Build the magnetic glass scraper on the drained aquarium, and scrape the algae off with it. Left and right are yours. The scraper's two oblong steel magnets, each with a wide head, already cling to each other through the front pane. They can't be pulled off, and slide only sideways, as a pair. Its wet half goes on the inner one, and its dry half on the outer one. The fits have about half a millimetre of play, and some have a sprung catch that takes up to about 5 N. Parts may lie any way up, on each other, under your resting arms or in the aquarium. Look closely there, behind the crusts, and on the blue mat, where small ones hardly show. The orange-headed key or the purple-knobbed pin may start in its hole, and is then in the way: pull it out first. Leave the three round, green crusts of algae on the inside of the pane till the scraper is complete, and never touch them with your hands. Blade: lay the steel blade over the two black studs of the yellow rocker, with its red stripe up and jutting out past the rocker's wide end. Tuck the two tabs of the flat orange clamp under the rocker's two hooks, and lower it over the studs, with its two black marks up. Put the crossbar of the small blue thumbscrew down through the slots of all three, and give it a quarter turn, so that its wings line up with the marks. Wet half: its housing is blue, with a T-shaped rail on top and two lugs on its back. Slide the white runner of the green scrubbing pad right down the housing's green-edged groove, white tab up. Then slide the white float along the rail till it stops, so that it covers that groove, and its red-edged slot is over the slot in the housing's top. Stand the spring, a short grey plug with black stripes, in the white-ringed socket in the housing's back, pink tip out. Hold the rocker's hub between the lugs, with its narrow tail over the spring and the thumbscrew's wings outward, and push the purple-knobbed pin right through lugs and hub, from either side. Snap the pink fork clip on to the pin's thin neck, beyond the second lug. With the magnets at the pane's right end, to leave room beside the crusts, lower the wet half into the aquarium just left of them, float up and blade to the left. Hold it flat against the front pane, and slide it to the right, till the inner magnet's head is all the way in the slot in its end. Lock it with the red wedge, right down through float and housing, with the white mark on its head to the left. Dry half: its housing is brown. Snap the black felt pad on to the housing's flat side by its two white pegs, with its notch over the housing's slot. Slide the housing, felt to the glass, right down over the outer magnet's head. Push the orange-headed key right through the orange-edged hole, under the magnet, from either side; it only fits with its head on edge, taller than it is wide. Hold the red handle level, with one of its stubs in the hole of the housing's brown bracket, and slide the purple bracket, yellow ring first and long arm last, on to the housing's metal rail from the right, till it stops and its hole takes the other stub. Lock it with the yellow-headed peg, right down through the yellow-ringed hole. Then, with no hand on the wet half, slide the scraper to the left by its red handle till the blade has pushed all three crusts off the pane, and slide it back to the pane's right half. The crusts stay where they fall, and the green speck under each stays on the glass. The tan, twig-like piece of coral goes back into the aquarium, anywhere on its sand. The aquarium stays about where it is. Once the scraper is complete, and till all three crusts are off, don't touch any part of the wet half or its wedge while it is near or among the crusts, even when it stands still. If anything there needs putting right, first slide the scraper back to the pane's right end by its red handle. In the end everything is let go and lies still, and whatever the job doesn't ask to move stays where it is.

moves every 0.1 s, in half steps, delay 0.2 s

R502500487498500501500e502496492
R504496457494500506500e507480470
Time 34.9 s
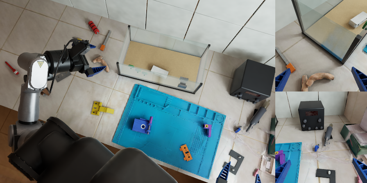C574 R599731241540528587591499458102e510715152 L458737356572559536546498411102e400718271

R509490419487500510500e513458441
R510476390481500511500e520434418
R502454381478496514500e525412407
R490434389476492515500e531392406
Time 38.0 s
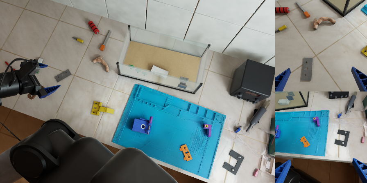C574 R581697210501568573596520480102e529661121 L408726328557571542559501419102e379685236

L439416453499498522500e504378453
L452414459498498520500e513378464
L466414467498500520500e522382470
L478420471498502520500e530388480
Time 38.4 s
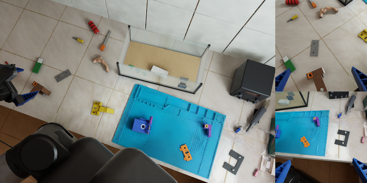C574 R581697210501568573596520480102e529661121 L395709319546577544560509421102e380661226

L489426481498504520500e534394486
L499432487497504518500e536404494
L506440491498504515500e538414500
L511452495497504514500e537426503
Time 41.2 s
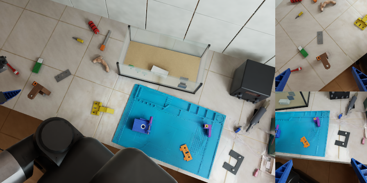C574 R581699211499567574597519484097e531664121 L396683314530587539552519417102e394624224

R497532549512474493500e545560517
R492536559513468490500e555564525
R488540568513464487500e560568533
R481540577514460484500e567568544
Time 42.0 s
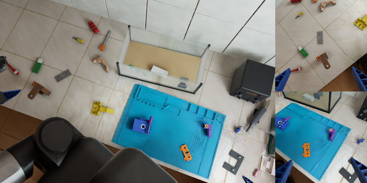C574 R576715236473558577594497535097e554687135 L396683314530587539552519417102e394624224

R461534585507446470500e575528581
R462532580505446466500e571518581
R466532570502450466500e565508582
R470526563502450466500e558500579
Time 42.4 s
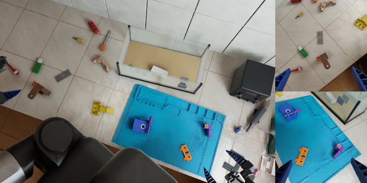C574 R569724252460564566571476566097e568693150 L396683314530587539552519417102e394624224

R477526554502454466500e552492574
R486522546501460467500e543486567
R490520537499464468500e538484561
R497516530498468471500e530484552
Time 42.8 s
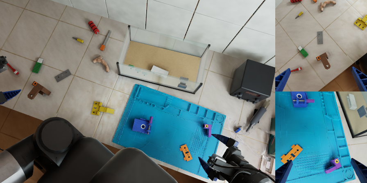C574 R565730263458574553537461584097e579693164 L396683314530587539552519417102e394624224

R500512523500474477500e523484542
R502508518500482484500e515486528
R501504509499490491500e509492518
R500500504e504496507
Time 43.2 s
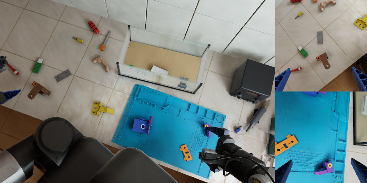C574 R565733268462581544514457589097e584690172 L396683314530587539552519417102e394624224

hold
hold
hold
hold
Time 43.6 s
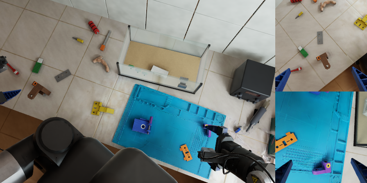C574 R565733268463582544511457590097e585690175 L396683314530587539552519417102e394624224

R496500505e500500504
R481500514503494501500e502504515
R458498531505486501500e504508533
R434498545507478503500e505510553
R416496554505470501500e505508570
R398494555507464500500e505504584
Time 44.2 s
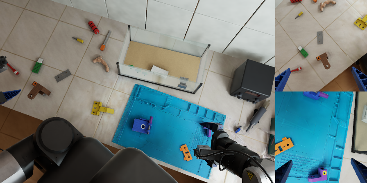C574 R557733273458580542504455589097e585690181 L396683314530587539552519417102e394624224

R384494555508460498500e501498593
R374498547507454493500e496490605
R367500539507448489500e492480613
R369506527505446485500e485470617
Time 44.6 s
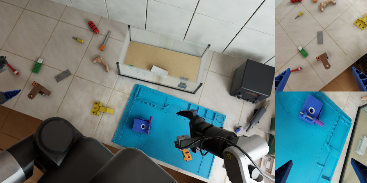C574 R535732284449580533478451584097e585689199 L396683314530587539552519417102e394624224

R377514510504446479500e477460615
R392524496503446475500e469450610
R410534487503446470500e463442605
R435542481501450464500e456438597
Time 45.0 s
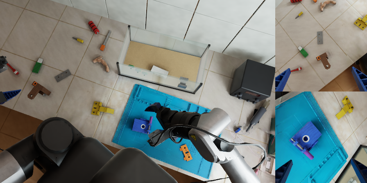C574 R510735287451586516442454567097e581682221 L396683314530587539552519417102e394624224

R460546480502452461500e452438586
R481546481503456463500e450438571
R502542485503464463500e453442557
R514536489502470466500e455448546
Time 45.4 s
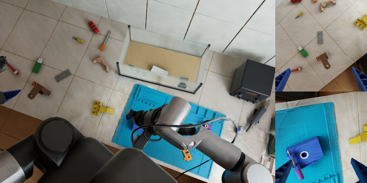C574 R500745283471596503413473542097e572671239 L396683314530587539552519417102e394624224

R519528493501476471500e461458536
R520520497501482478500e470470523
R512512500502490487500e482482513
R504504500501496495500e493492504
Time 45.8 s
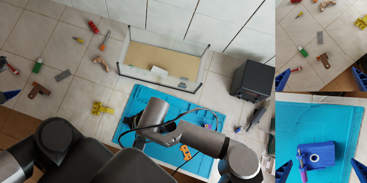C574 R504751281491600501404491525097e565662246 L396683314530587539552519417102e394624224

hold
hold
R498502497
R498502497
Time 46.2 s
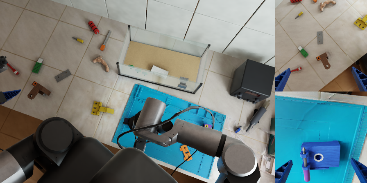C574 R505751281494600502403493524097e563661248 L396683314530587539552519417102e394624224

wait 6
R498522501e498512501
R498562501e494536501
R500572496e494540501
R500540493e497522499
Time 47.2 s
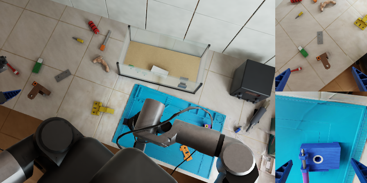C574 R504757282494600503403494523097e563663248 L396683314530587539552519417102e394624224

R500508500
hold
hold
hold
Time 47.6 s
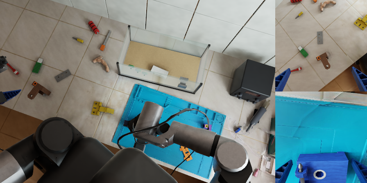C574 R505762281494600502403494523097e562667248 L396683314530587539552519417102e394624224

R499500503501500502460
R500500500501500502460
R500500500500500500460
R500500500500500500460
R500500500500500500460
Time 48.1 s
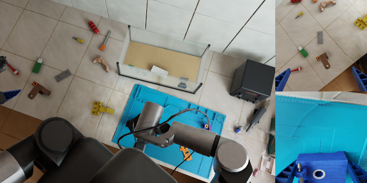C574 R504762281494600502403493523078e562667248 L396683314530587539552519417102e394624224

R500500500500500500460
R501460502
R500420500
R501438509
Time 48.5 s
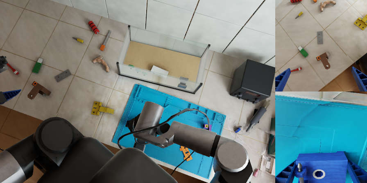C574 R504760280494600500403494523078e562665248 L396683314530587539552519417102e394624224

R501480506
hold
hold
hold
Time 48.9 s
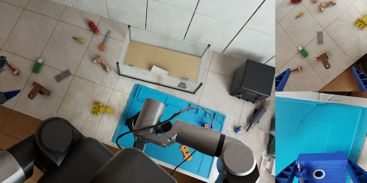C574 R504752281493600502403493523078e563661247 L396683314530587539552519417102e394624224

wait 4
R503500501e502498499
R506500499500506500490e503498498
R511498498498514501490e505496497
R515498498497520499490e507492496
R521498499497526499490e509490495
R524496497496530500490e512488493
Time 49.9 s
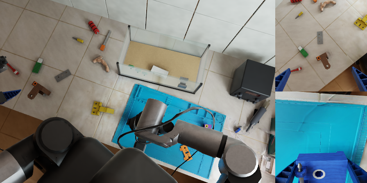C574 R507752280494600501406494532078e565660247 L396683314530587539552519417102e394624224

R530496496493536500490e513486490
R533496496493542500490e514486489
R536494497495546499490e516484488
R537492496495550499490e517482485
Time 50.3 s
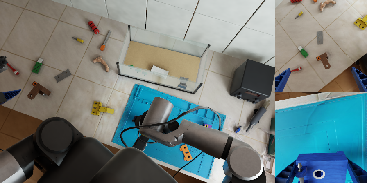C574 R512751279494600498418496557078e567657245 L396683314530587539552519417102e394624224

R539492495493554500490e518480484
R541490494493558500490e519478481
R544488494495562499490e520478479
R542486493495564499490e520478479
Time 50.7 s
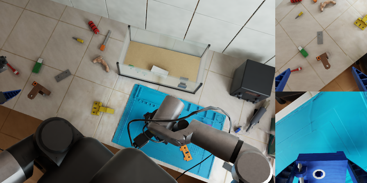C574 R520750277493600495447501585078e571654241 L396683314530587539552519417102e394624224

R541486491492566498490e519478477
R540486492492568498490e517478478
R541484494493568500490e518476475
R541482494493570500490e520476471
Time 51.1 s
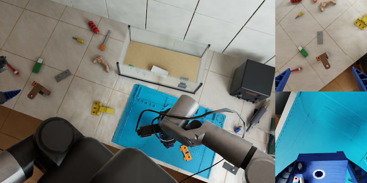C574 R528747275491599493496507600078e575649237 L396683314530587539552519417102e394624224

R539480495493572500490e518476472
R535480495493570500490e517478471
R535480495493570500490e516478472
R533480496493570500490e514478470
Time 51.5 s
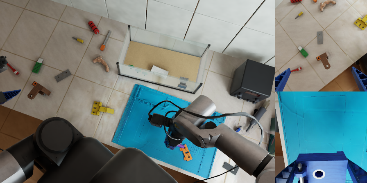C574 R536743273487599492547513587078e578645231 L396683314530587539552519417102e394624224

R531478497493568500490e514480470
R527478498494566501490e514480470
R527478498495564503490e512482469
R525480499494560501490e511482472
